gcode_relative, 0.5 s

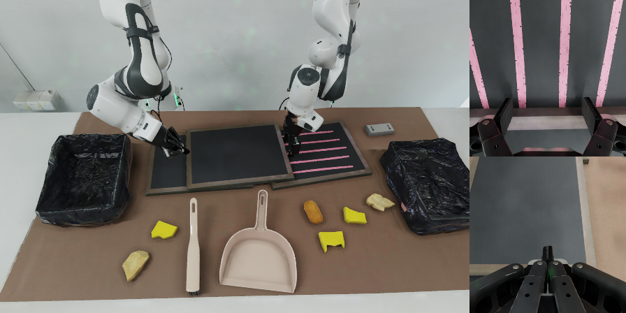R 501 -214 136, -7 61 -79, 99 10 -1, 0. L 409 177 30, 3 -3 -100, 99 10 3, 81. Camera 1092 -55 889, -60 1 -80, 2 100 0

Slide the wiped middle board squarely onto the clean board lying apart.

T1 G91 G1 X0.0 Y0.0 Z0.0 A0.0 B0.0 C0.0 S0.0
T2 G91 G1 X9.4 Y-70.3 Z-0.3 A-0.1 B0.0 C-0.8 S80.3
